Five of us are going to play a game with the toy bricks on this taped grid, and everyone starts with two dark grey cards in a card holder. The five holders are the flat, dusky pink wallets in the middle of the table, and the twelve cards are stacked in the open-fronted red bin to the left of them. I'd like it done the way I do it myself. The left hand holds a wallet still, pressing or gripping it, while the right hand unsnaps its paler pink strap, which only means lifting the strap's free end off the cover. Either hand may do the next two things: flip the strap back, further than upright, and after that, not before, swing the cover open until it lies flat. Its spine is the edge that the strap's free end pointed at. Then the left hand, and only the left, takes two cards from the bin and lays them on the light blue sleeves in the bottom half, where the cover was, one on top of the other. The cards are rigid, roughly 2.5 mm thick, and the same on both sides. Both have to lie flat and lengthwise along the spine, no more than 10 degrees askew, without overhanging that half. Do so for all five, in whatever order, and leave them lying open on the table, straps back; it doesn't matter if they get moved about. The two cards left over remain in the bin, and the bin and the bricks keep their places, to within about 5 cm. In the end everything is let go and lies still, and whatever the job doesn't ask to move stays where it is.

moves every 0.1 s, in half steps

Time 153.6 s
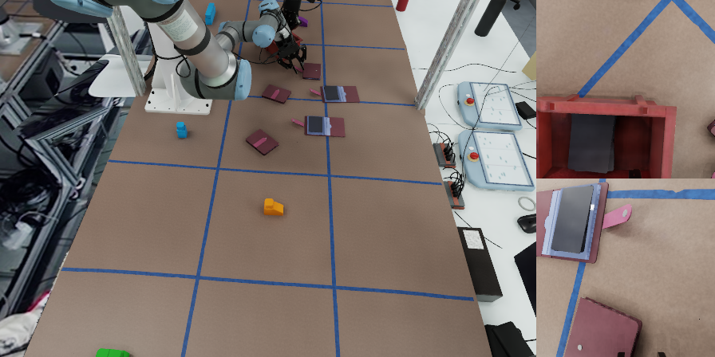C554 R537745574546589495412545484031 L523725611492599493562500421000

R530504494528550466500 L463500512506504492500
R530510494523538475500 L463500512506504492500
R528512494515526483500 L463500512506502494500
R526510496510514491500 L465500512506502494500
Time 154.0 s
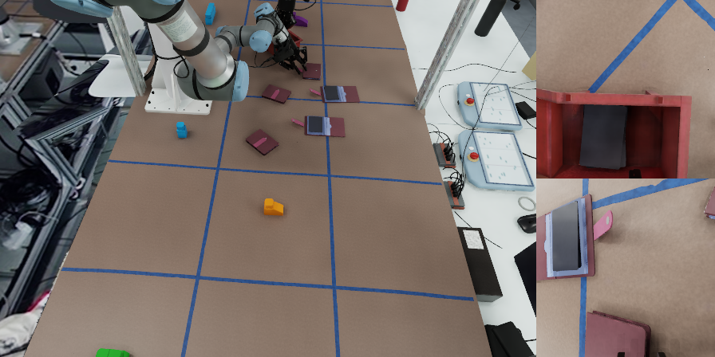C554 R540745573556583494417556505031 L518725613495600496560499420000

R524508497504506496500 L465500512506502494500
R524502499 L465500512506502494500
R528496500 L463500512506502494500
R528490498 L463500512506502494500
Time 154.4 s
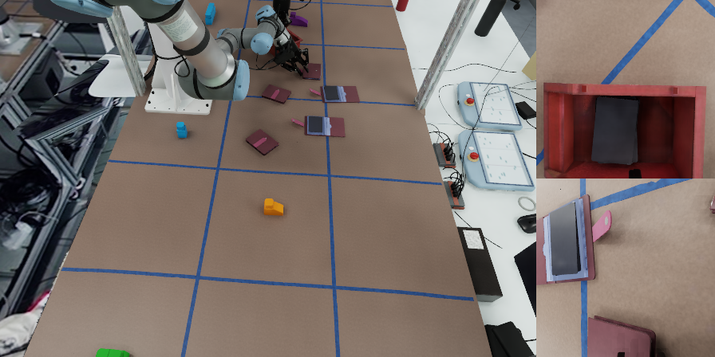C554 R543747573557582494418557508031 L514726614498600498560500420000

R524486501 L463502512504502496500
R522480501 L467502510
R520476501 L473502510
R518474501 L480500505
